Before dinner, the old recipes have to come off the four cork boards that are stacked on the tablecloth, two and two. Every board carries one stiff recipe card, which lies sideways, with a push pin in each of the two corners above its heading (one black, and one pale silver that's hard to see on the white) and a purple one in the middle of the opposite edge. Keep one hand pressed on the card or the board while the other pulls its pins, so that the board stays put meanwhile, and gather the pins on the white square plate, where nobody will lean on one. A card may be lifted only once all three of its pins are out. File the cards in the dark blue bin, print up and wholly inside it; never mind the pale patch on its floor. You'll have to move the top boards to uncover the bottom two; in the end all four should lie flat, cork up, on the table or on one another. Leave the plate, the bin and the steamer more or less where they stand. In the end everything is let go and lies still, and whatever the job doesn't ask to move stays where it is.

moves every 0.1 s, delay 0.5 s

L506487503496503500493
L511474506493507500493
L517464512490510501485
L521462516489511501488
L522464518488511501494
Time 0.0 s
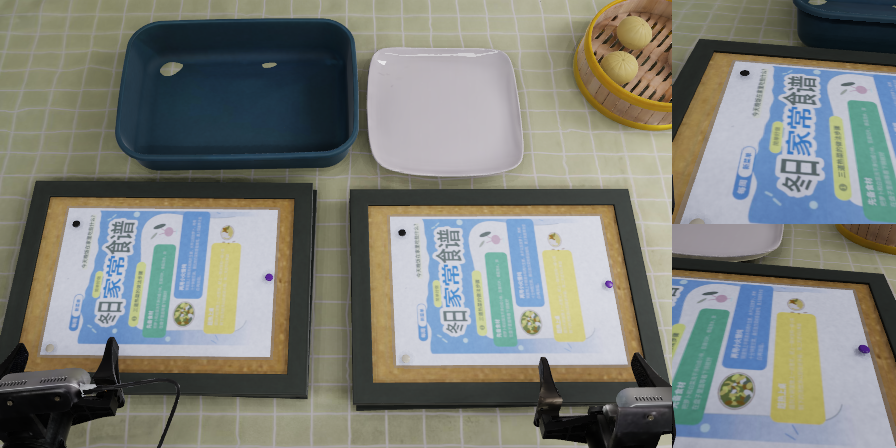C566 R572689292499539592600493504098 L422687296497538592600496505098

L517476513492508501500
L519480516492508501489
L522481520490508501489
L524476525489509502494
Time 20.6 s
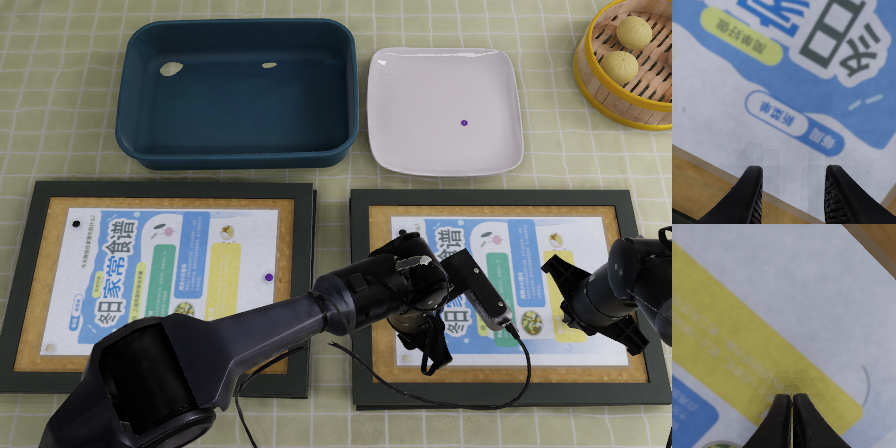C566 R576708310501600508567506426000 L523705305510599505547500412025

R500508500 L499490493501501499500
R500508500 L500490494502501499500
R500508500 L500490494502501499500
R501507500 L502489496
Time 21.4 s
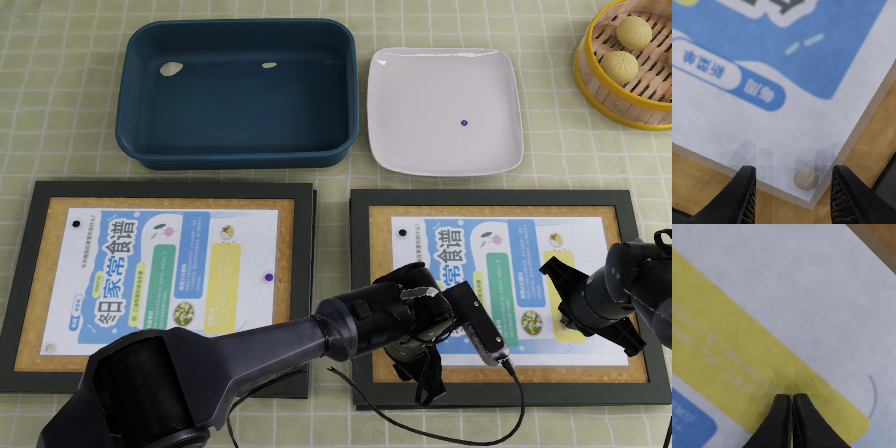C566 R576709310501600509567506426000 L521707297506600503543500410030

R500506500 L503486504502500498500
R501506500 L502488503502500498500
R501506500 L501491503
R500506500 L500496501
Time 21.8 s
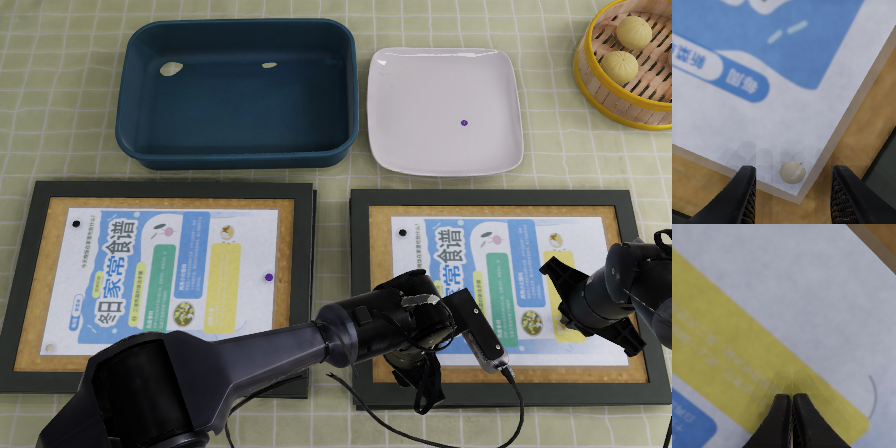C566 R576709310501600509567506426000 L521708296505600502543500410030

R500506500
R500506500
R500506500
R500506500 L498503499
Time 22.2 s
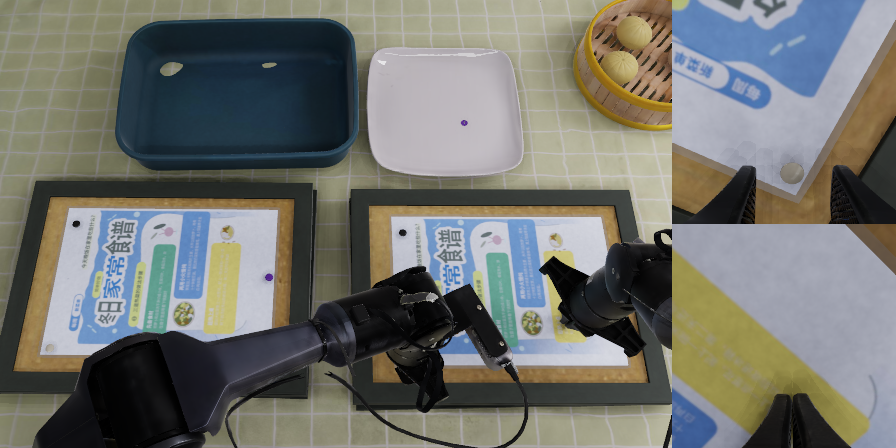C566 R576709310501600509567506426000 L522705297508600504543500410030

R500506500 L496506499
R500506500 L496510498
R500506500 L496513498
R500506500 L498511499
R500506500 L500511500
R500506500 L500512500
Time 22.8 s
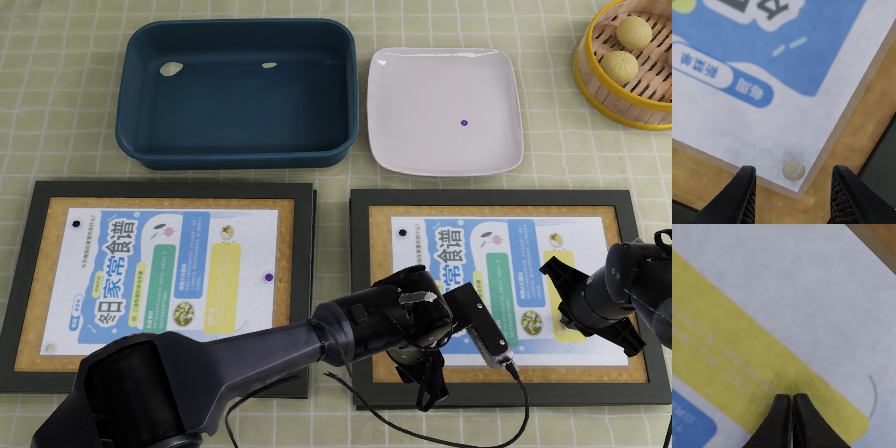C566 R576709310501600509567506426000 L522705297508600504543500410030

R500506500 L500511501
R500506500 L500512500
R500506500 L500513500
R500506500 L499512500500500500470
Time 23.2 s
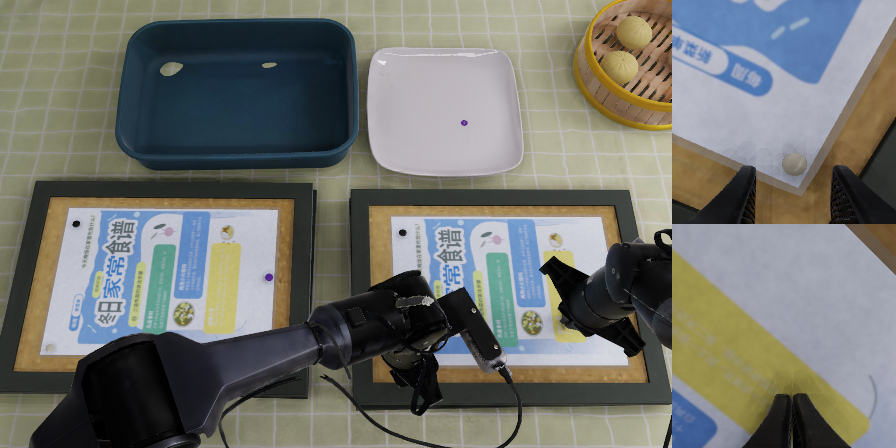C566 R576709310501600509567506426000 L520707296507600504543500410030

R500506500 L499511500500500501470
R500506500 L499510500500500501483
R500506499 L499509500500500501492
R500506500 L499509500500500501492
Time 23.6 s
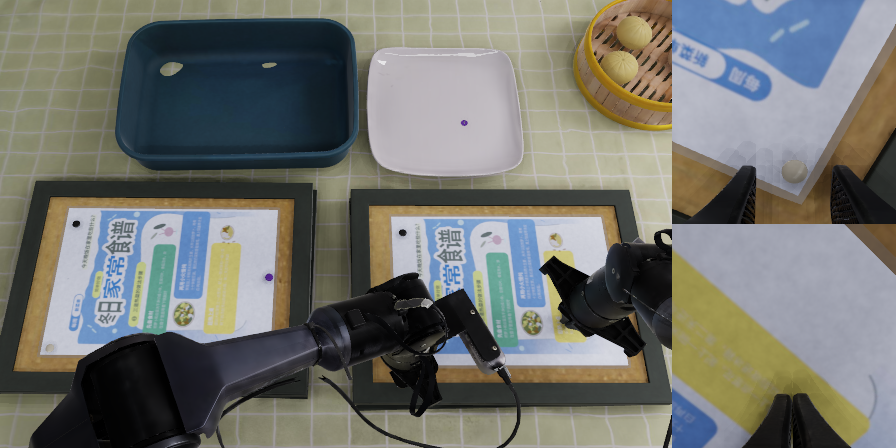C566 R576709310501600509567506426000 L521708296508600504543500410030

R500506500 L499509500499500501492
R500506500 L499508500
R500506500 L499507500
R500506500 L499507500
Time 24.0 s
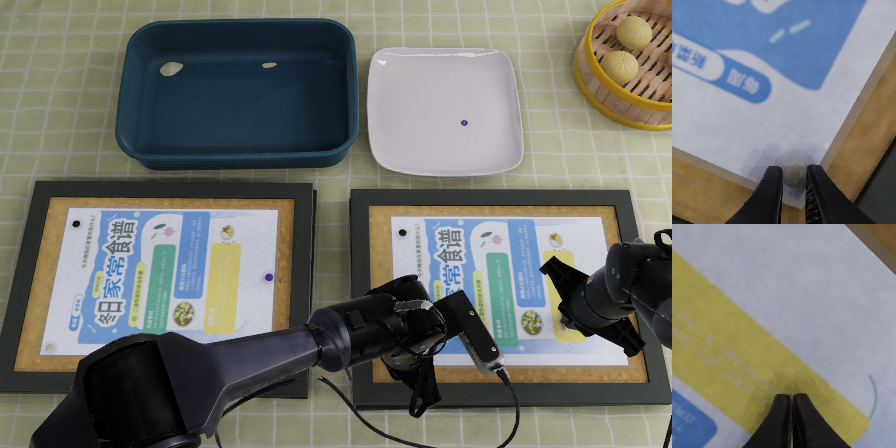C566 R576709310501600509567506426000 L521709296508600504543501410009

R500506500 L499506500
R500506499 L499505500
R500506499 L499505500
R500506500 L499505500
R500506500 L499505500
R500506500 L499499501
R500506499 L500493501500500500492
R500506500 L499486501
R500506500 L499479501
R500506499 L499476501
R500506499 L500474501
R500506499 L508477512503498496492
R500506499 L516482523504497492492
R500506499 L521485534506495489492
R500506499 L523489541507494488492
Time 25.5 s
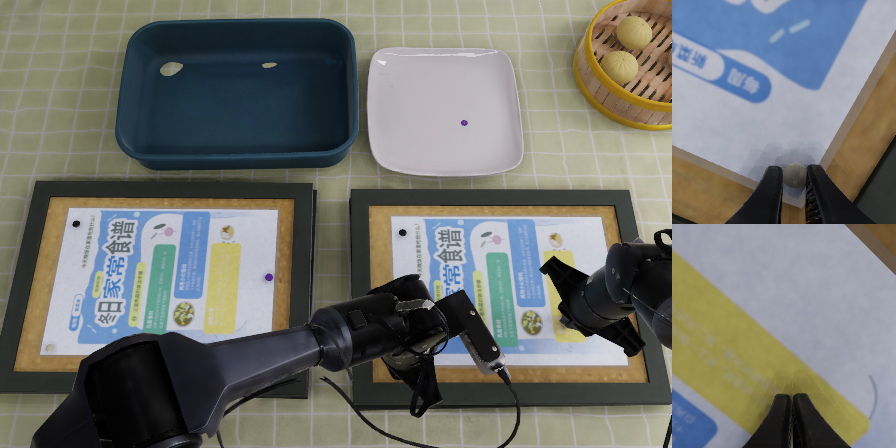C566 R576709311501600509566506426000 L521708296507600504543501410009

R500506499 L523490542507494487492
R500506499 L523489543508494487492
R500506499 L522488544508494487492
R500506499 L521487545508494487492
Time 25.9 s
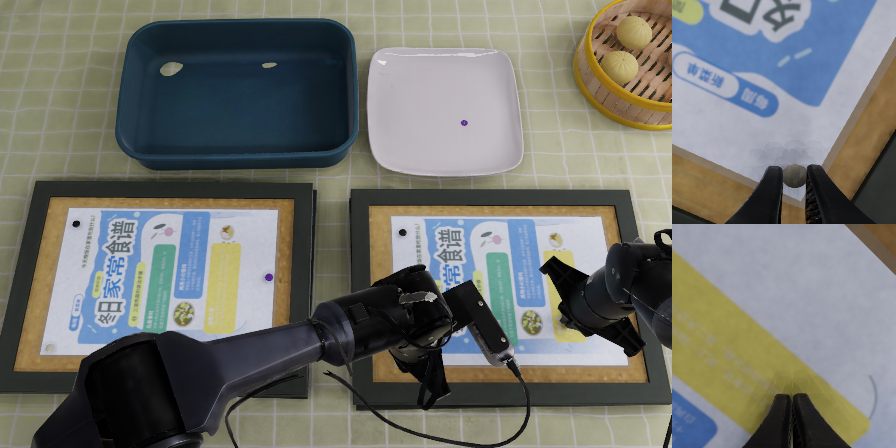C566 R576709311501600509566507426000 L525704301512599507544501410009

R500506499 L519486546509494487492
R500505499 L518486548509494487492
R500506499 L517485547509494487492
R500506499 L515485548509494487492
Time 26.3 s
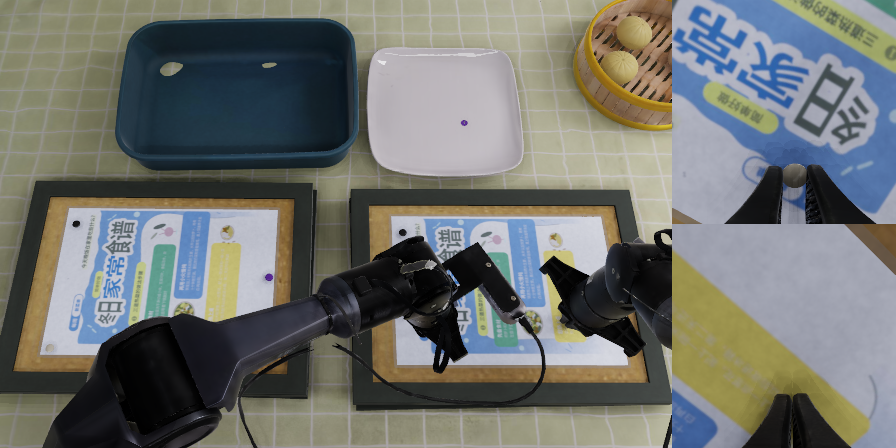C566 R576709311501600509566507426000 L532705313523596515550501413009

R500506499 L512485549509494487492
R500506499 L511484549510494488492
R500505499 L509484550510494488492
R500505499 L507484550510494488492
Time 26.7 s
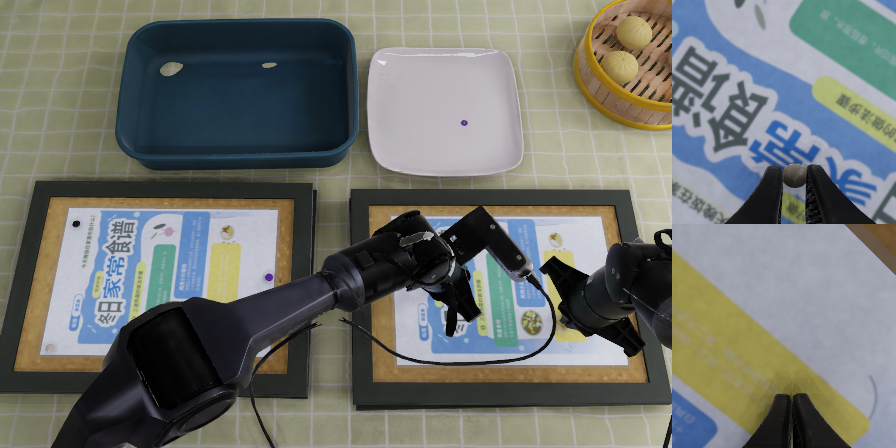C566 R576709311501600509566507426000 L538705327534591523556501417009

R500506499 L506483550510494488492
R500506499 L504483549511494488492
R500506499 L501483550511494488492
R500506499 L500483550511494488492
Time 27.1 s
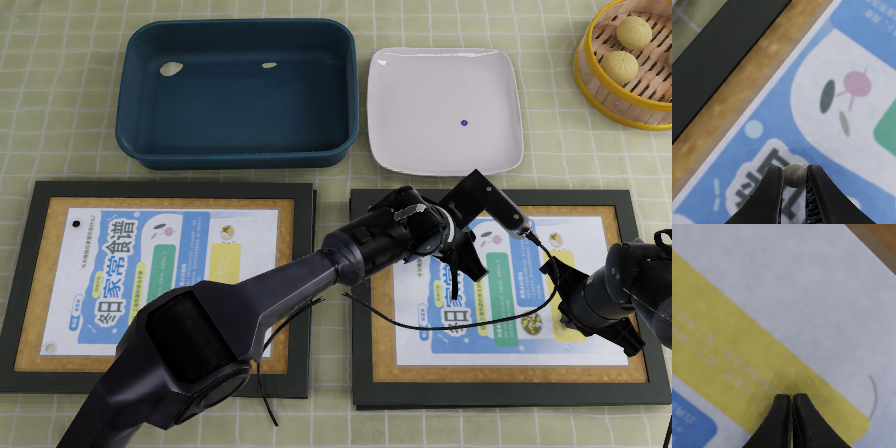C566 R576709311501600509566507426000 L542706342542585533561501421009

R500506499 L497483550512494489492
R500506499 L495483550512494489492
R500506499 L494483546512494490492
R500506499 L495482535509496492492
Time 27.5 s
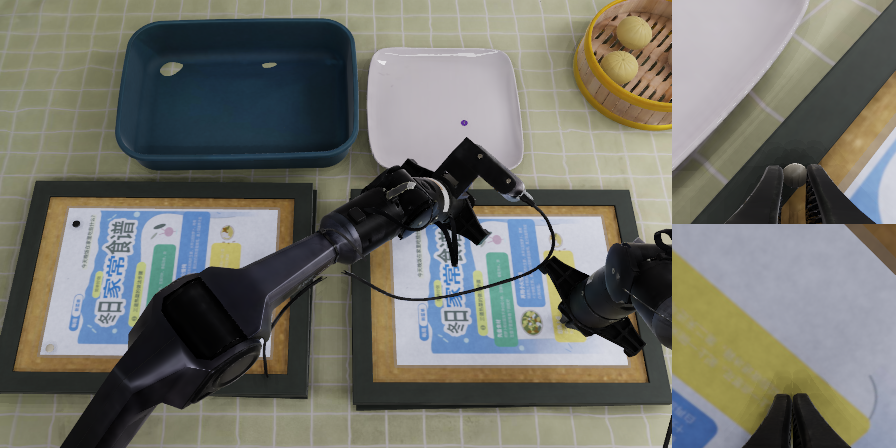C566 R576709311501600509566507426000 L544706356548576543566501425009

R500506499 L495483529508497493492
R500506499 L496484526507497493492
R500506499 L497485524507497494492
R500506499 L498485521506497494492
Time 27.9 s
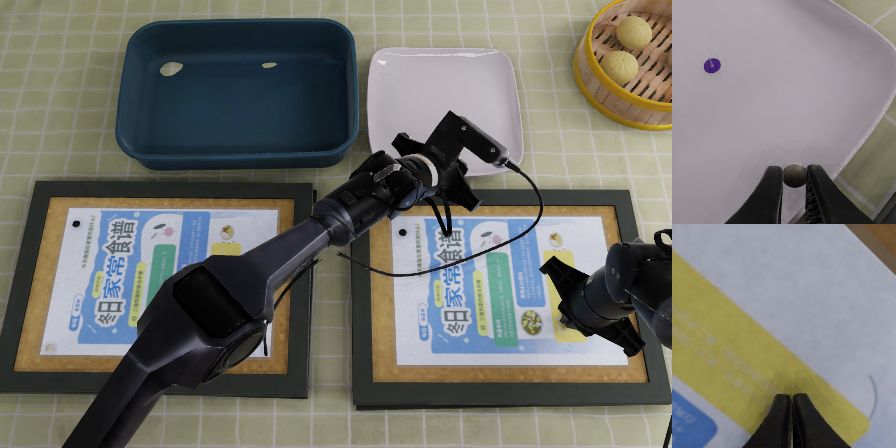C566 R576709311501600509566507426000 L543707371552566554571501430009

R500505499 L498484518505497495492
R500506499 L499485514504498495492
R500506499 L500486511503499496492
R500505499 L501487509503499497492
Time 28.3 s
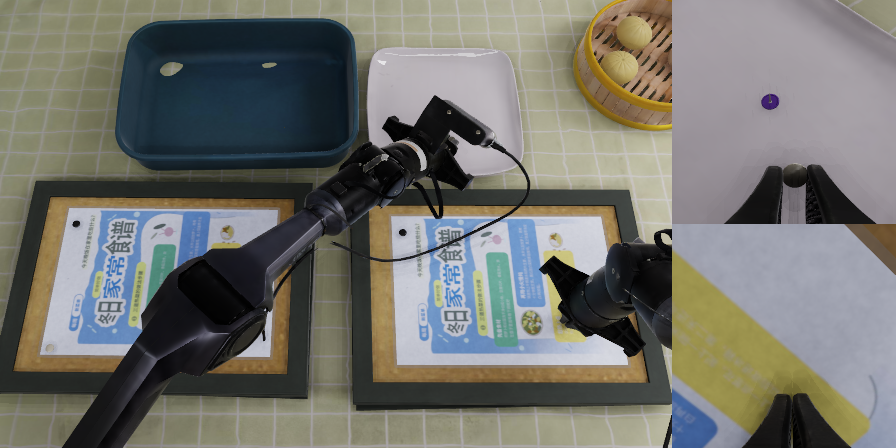C566 R576709311501600509566507426000 L541708379553561559573502432009

R500506499 L502488508503499497492
R500506499 L502489508502499497492
R500506499 L501487507502499497492
R500506499 L500484506502499497492
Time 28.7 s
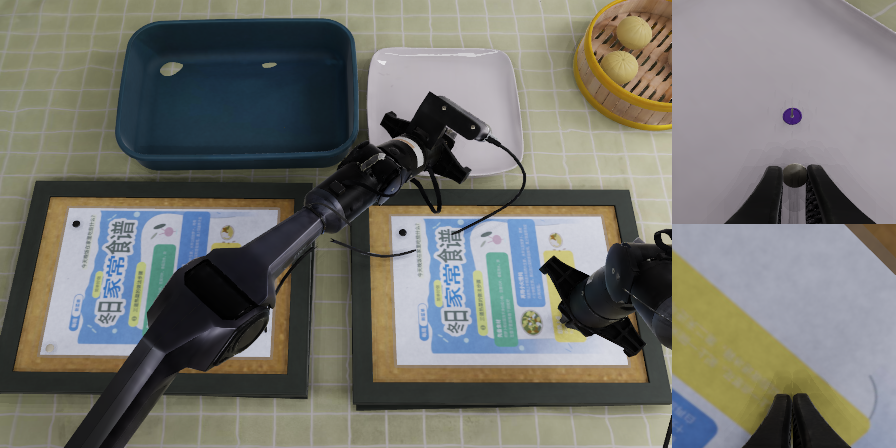C566 R576709311501600509566507426000 L541710382554558561574502433009

R500506499 L499483505502500498527
R500506499 L499482505502499498526
R500506499 L499482505502499498520
R500506499 L499482505502499498500
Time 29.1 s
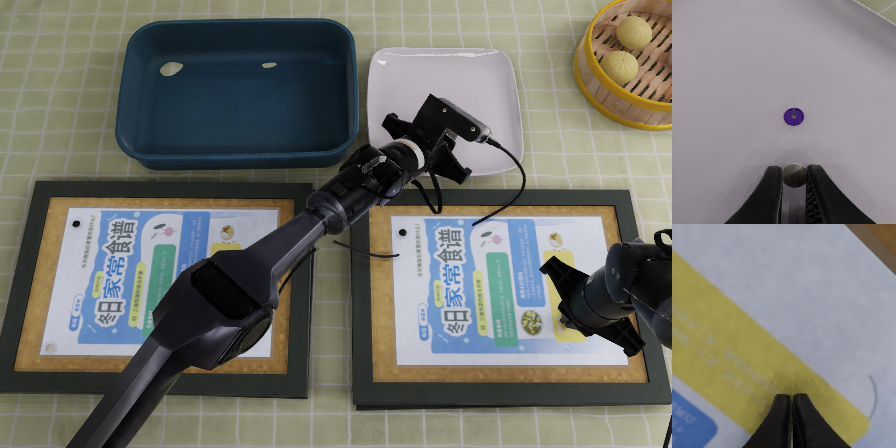C566 R576709311501600509566507426000 L542712383554557562574502433009

R500506499 L499484504
R500506499 L499488502
R500506499 L499491501
R500506499 L500494501
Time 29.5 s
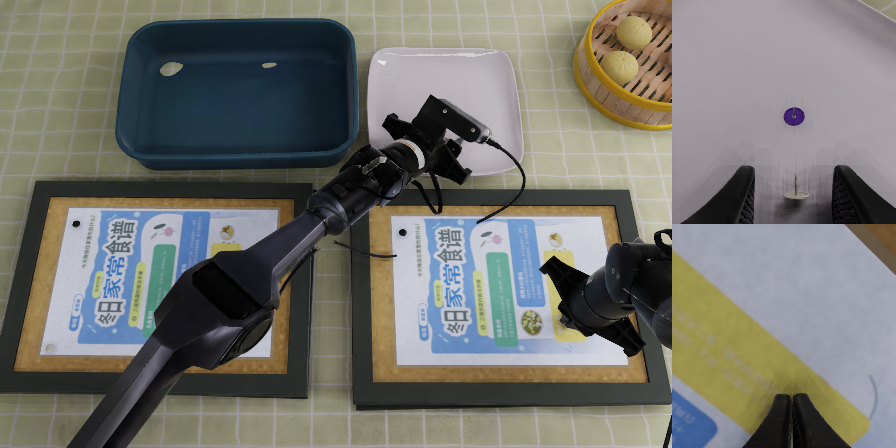C566 R576709311501600509566507426000 L542712383554557562574502433034

R500506499 L500497500
R501506499
R500506499
R500506499
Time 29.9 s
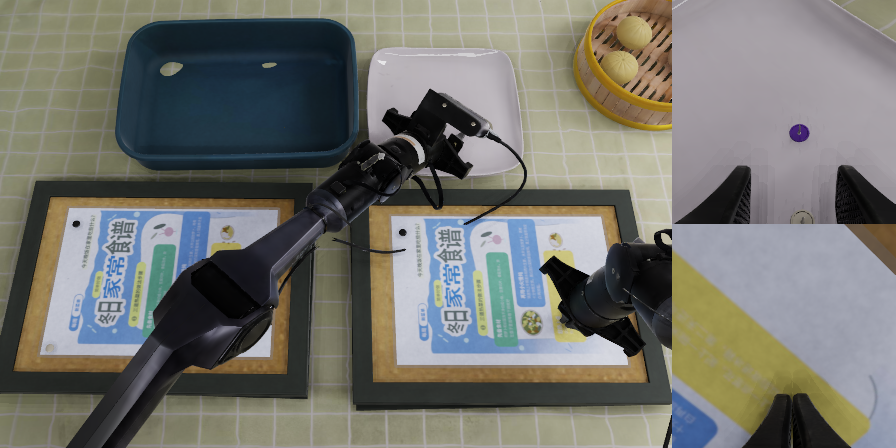C566 R576709311501600509566507426000 L542709384554556563575501434034

R500506499
R500506499
R500506499
R500506499
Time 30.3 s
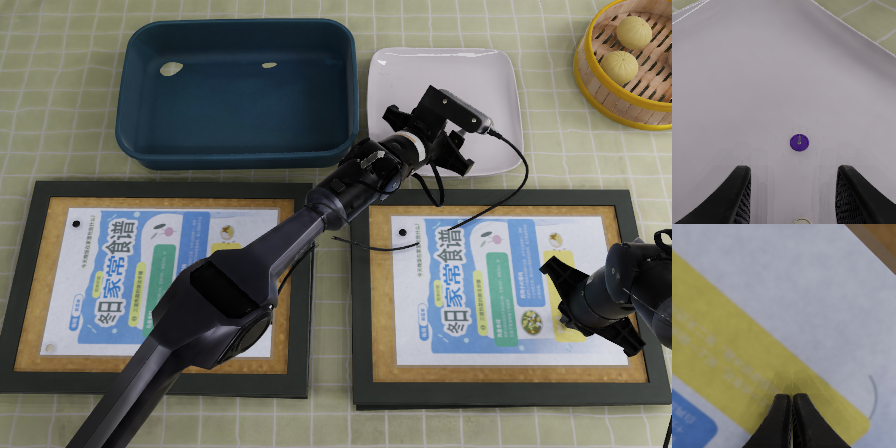C566 R576709311501600509566507426000 L542708384554555563575501434034

R500506499
R500506499
R500506499
R500506499
R500506499
R500506499 L498490490496501503500
R500506499 L496480479492502506500
R500506499 L493476469489503509500
R501506499 L493476461488503510500
R500506499 L495483460488504510500
R500506499 L494494456486504511500
R500506499 L491501455484504512500
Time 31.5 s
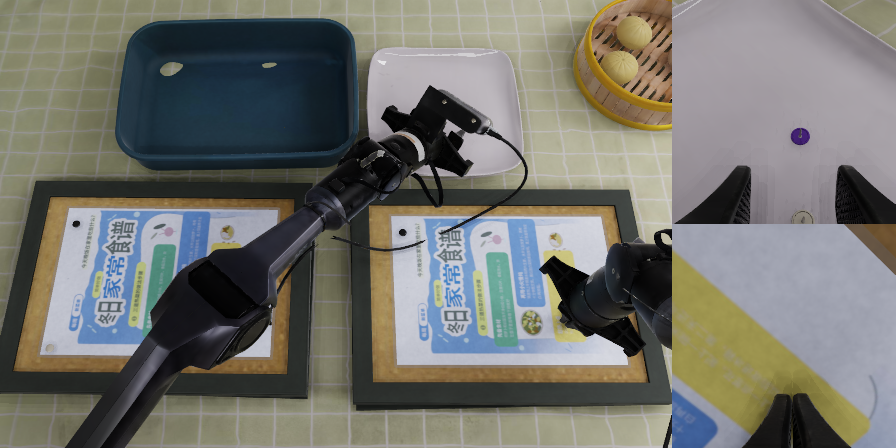C566 R576709311501600509566507426000 L540706383552559561575502434034

R500506499 L491504461486503511500
R500506499 L490507460486504511500
R500506499 L489510457485504512500
R500506499 L491511462487504511500
